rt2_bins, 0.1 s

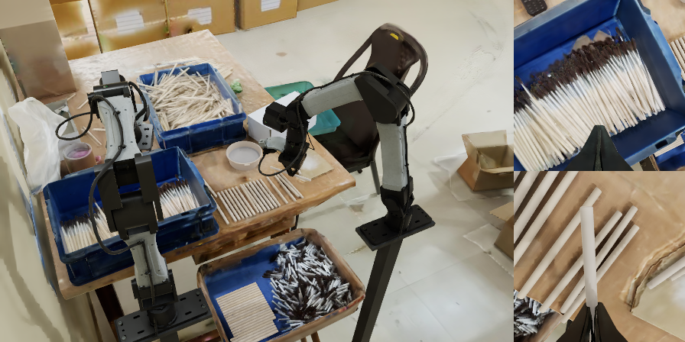R 293 -160 64, 7 2 -100, 67 -74 3, 5. L 314 268 271, 37 -17 -91, -43 -90 0, 0. Camera -587 363 981, 68 -31 -67, -42 -91 0

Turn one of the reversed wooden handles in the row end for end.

0 129 135 128 130 128 113 255 128 128 128 128 128 128 255
